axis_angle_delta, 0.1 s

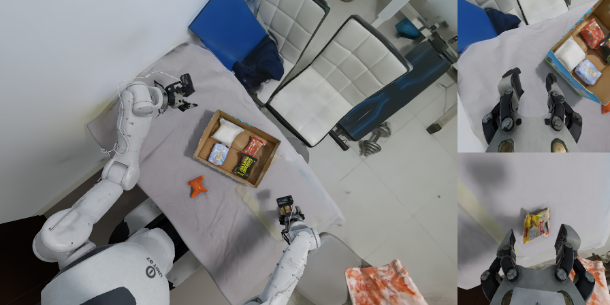R 590 -244 58, 16 18 -97, 91 -40 8, 84. L 565 434 200, 66 -25 -71, -34 -94 1, 47. Camera 498 86 1146, 5 7 -100, 78 -62 -1

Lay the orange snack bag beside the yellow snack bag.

right position: -0.9 0.4 5.0; rotation: 0.02 -1.00 0.09 5.3; gripper: 8.5
left position: 0.0 0.0 0.0; gripper: 4.8
